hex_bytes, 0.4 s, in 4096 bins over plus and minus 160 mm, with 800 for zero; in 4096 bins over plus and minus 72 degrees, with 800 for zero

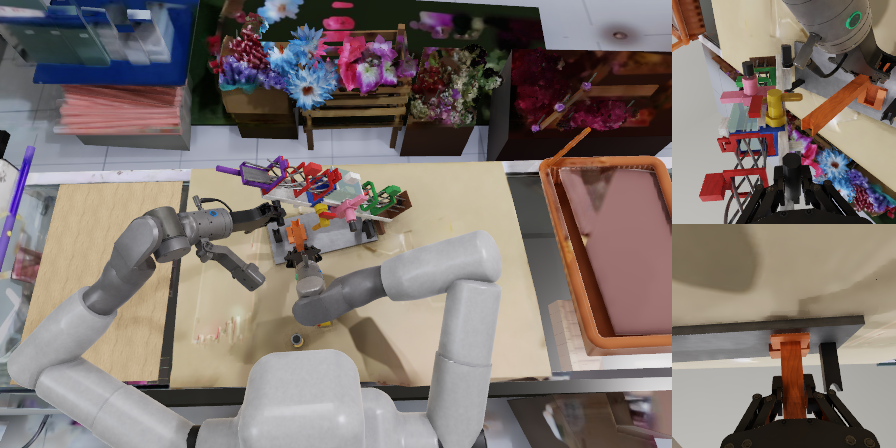R -96 1061 395, -19 71 68, -96 -1 -26, 19. L -126 844 390, 62 66 43, -67 73 -16, 16. Camera 1125, -1 92 40, 100 1 0

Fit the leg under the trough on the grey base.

7D780385E80080F7EFFFF800800800800800800FFF
